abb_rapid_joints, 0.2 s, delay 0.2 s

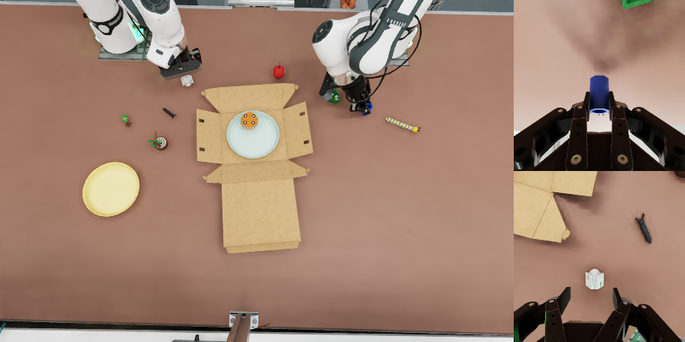R joints 26 -5 29 -160 14 147 22, 185 -243 73, -16 -6 -99, 34 -94 0, 71. L joints -25 8 -16 -153 52 128 23, 308 405 52, 19 61 -77, -94 35 4, 26. Camera 838 29 927, -32 -1 -95, -2 100 0
T_ROB_R: MoveAbsJ [25.9,-4.6,29.0,-159.7,14.3,147.0,22.4], vmax, fine, tool0;
T_ROB_R: g_MoveTo 71.4;
T_ROB_L: MoveAbsJ [-25.5,8.3,-15.7,-153.1,52.2,128.1,23.2], vmax, fine, tool0;
T_ROB_L: g_MoveTo 26.5;

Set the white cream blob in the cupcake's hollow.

T_ROB_R: g_MoveTo 71.0;
T_ROB_L: MoveAbsJ [-25.8,12.3,-15.0,-151.6,57.2,129.2,17.7], vmax, fine, tool0;
T_ROB_L: g_MoveTo 13.6;
